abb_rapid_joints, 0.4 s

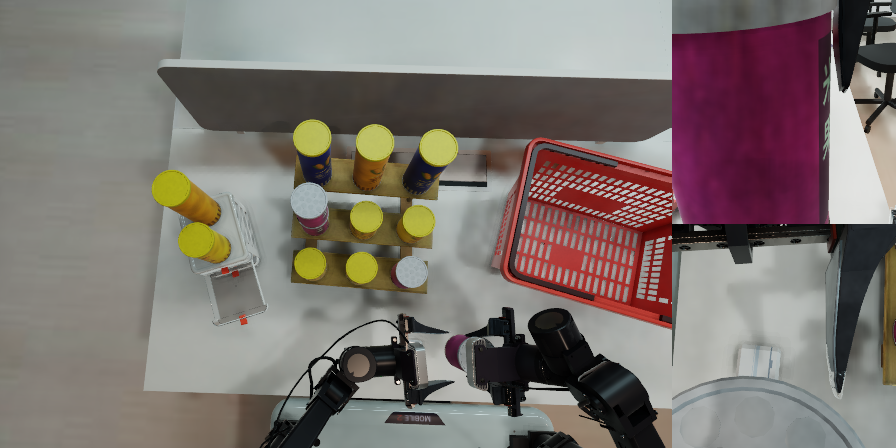R joints 34 92 109 -86 -28 -52, 229 -55 303, -2 57 -82, 100 1 -2, 67. L joints -37 74 35 35 48 5, 219 -16 246, 9 -99 -5, -100 -9 2, 87. Camera 315 193 1079, 19 1 -98, 4 -100 -1
T_ROB_R: MoveAbsJ [34.1,91.5,109.0,-86.1,-28.4,-51.5], vmax, fine, tool0;
T_ROB_R: g_MoveTo 66.9;
T_ROB_L: MoveAbsJ [-37.4,74.2,35.0,34.8,47.7,4.6], vmax, fine, tool0;
T_ROB_L: g_MoveTo 86.9;

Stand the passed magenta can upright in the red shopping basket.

T_ROB_R: MoveAbsJ [18.5,89.1,117.8,-91.4,-25.4,-43.4], vmax, fine, tool0;
T_ROB_R: g_MoveTo 25.5;
T_ROB_L: MoveAbsJ [-22.8,60.7,25.7,29.8,54.6,5.7], vmax, fine, tool0;
T_ROB_L: g_MoveTo 87.5;
